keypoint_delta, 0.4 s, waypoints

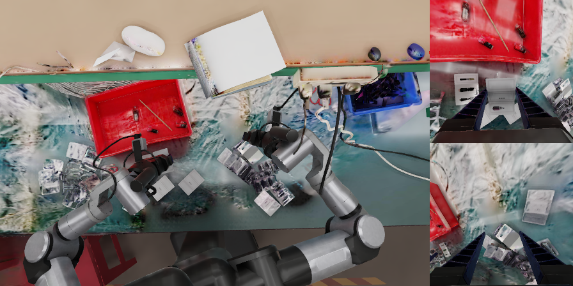R 144 980 96, -25 93 27, 93 31 -21, 79. L -199 987 23, 14 91 39, 94 -25 24, 61. Camera 1071, 0 100 8, 100 0 0

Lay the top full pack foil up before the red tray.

R520507512538521517551490500 L520518512424522482499488500
